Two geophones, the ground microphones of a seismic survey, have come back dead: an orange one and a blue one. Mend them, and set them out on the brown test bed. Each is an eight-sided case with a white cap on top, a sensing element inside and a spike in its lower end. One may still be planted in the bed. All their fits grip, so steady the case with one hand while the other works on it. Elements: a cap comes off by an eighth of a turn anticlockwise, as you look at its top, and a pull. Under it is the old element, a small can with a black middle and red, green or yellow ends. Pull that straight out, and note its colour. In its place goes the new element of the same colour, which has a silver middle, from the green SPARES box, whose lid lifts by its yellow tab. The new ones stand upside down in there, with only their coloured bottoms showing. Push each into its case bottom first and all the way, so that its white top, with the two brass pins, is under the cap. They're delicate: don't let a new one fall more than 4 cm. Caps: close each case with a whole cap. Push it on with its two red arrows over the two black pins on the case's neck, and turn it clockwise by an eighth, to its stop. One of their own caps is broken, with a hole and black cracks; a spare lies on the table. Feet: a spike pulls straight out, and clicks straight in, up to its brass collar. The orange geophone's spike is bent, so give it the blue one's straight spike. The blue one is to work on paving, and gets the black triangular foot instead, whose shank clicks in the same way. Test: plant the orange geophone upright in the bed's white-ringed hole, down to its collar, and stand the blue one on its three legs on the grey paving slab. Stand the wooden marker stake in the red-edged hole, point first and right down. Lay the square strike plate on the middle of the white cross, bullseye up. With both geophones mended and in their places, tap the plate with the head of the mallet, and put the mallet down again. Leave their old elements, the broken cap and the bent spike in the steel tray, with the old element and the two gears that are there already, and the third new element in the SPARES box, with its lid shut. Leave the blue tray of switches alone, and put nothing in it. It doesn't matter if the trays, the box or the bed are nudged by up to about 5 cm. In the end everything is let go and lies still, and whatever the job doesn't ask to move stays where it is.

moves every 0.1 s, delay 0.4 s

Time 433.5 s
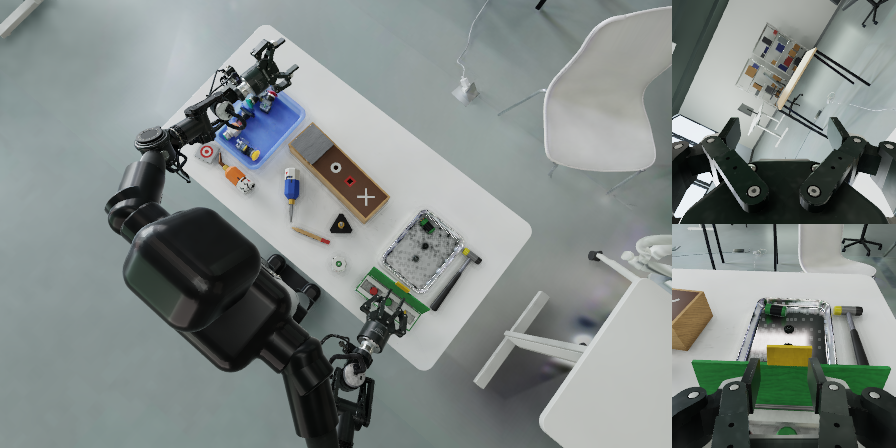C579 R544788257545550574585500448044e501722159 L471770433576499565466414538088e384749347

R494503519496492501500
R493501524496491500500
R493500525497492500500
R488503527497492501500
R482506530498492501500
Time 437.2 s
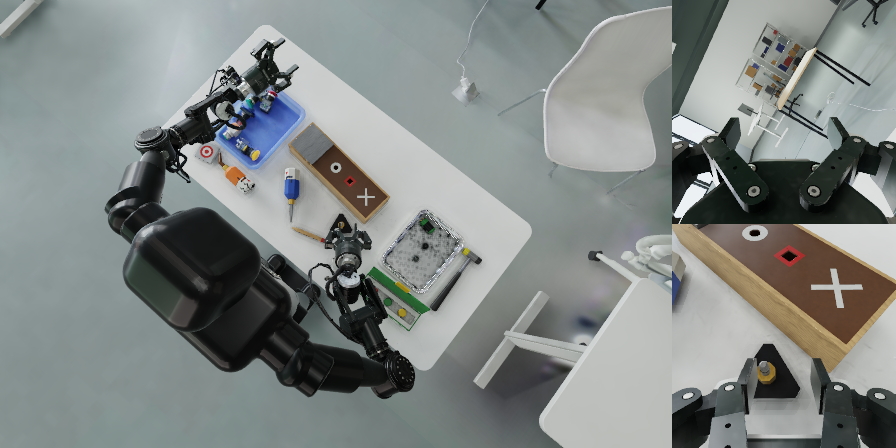C579 R507810308501571571600500499045e531751207 L471770433576499565466414538088e384749347

R496511504
R497509503
R498508503
R498507503
R498507503
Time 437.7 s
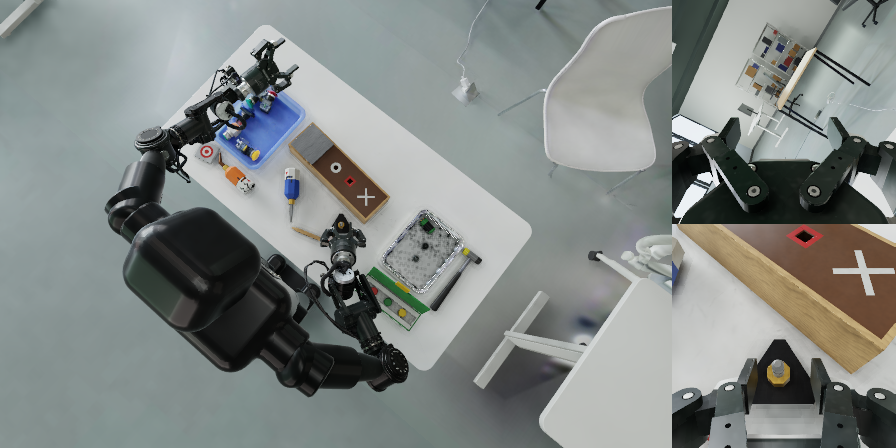C579 R505816310501571571600500499045e529755210 L471770433576499565466414538088e384749347

R498507503
R499505502
hold
hold
hold
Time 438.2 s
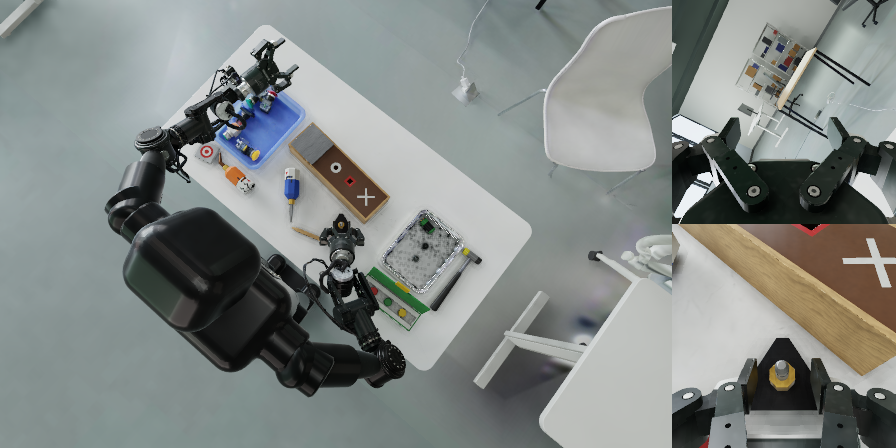C579 R505820311501571571600500499045e528756211 L471770433576499565466414538088e384749347

hold
R499500500501499500460 L505502493499505506485
R499500500500499500460 L509503485497510512485
R501487499499500500468 L509500483498512513490
R501474499500500500480 L508499484498513513500
R490472511502495500480 L509501485498512513500
